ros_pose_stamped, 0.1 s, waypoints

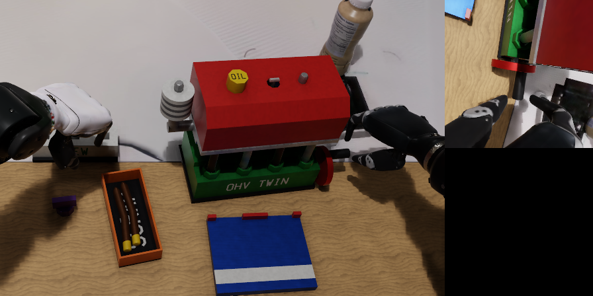R 527 -142 87, 26 27 -93, 89 31 34, 25, tips -1 92 171, -1 139 178, -14 100 120, -32 100 119, -50 103 119. L 488 268 101, 0 -4 -100, 83 -56 2, 40, tips -1 94 166, -5 149 175, 7 102 116, 26 106 115, 44 111 111. Camera 6 217 759, 60 -17 -78, -7 -98 16
right_pose: {position: {x: 0.5266, y: -0.1423, z: 0.0870}, orientation: {x: 0.557, y: 0.808, z: 0.189, w: 0.031}}
right_gripper: {position: 0.0250}
right_thumb: {thumb_x: -0.0006, thumb_y: 0.0924, thumb_z: 0.1712}
right_index: {index_x: -0.0014, index_y: 0.1385, index_z: 0.1783}
right_middle: {middle_x: -0.0143, middle_y: 0.1000, middle_z: 0.1198}
right_ring: {ring_x: -0.0320, ring_y: 0.0999, ring_z: 0.1194}
right_little: {little_x: -0.0504, little_y: 0.1028, little_z: 0.1187}
left_pose: {position: {x: 0.4880, y: 0.2680, z: 0.1012}, orientation: {x: 0.882, y: 0.470, z: -0.011, w: 0.017}}
left_gripper: {position: 0.0404}
left_thumb: {thumb_x: -0.0013, thumb_y: 0.0939, thumb_z: 0.1661}
left_index: {index_x: -0.0053, index_y: 0.1488, index_z: 0.1748}
left_middle: {middle_x: 0.0073, middle_y: 0.1022, middle_z: 0.1161}
left_ring: {ring_x: 0.0263, ring_y: 0.1063, ring_z: 0.1147}
left_little: {little_x: 0.0442, little_y: 0.1106, little_z: 0.1112}

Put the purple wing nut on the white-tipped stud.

right_pose: {position: {x: 0.5269, y: -0.1429, z: 0.0871}, orientation: {x: 0.557, y: 0.809, z: 0.188, w: 0.027}}
right_gripper: {position: 0.0309}
right_thumb: {thumb_x: -0.0006, thumb_y: 0.0929, thumb_z: 0.1710}
right_index: {index_x: -0.0013, index_y: 0.1379, index_z: 0.1782}
left_pose: {position: {x: 0.4669, y: 0.2873, z: 0.0662}, orientation: {x: 0.883, y: 0.470, z: -0.016, w: 0.012}}
left_gripper: {position: 0.0464}
left_thumb: {thumb_x: -0.0013, thumb_y: 0.0950, thumb_z: 0.1658}
left_index: {index_x: -0.0053, index_y: 0.1487, index_z: 0.1747}
